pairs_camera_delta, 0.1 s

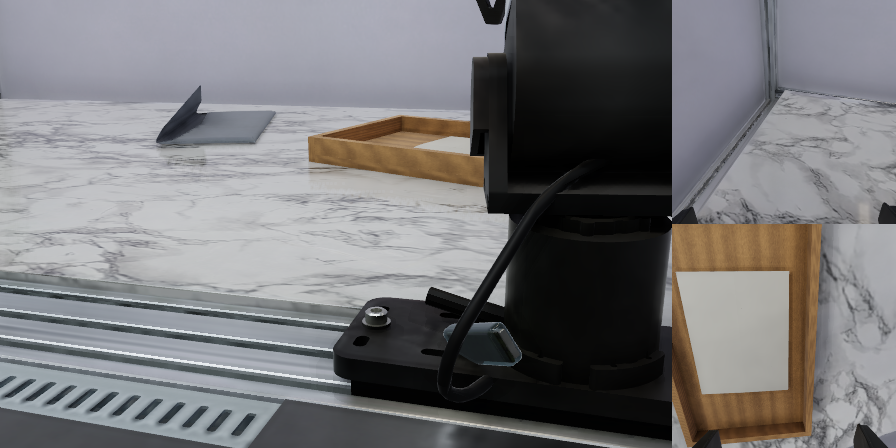R 162 -203 718, 4 92 38, 64 -32 70, 66. L -577 -213 878, 1 -15 99, 100 -3 -2, 94. Camera 161, -2 -96 -29

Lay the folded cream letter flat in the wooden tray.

R: position x=-3 y=+0 z=+0 rotation rx=-0.2 ry=-0.2 rz=+0.3 grip=+1 | L: position x=+0 y=+0 z=+0
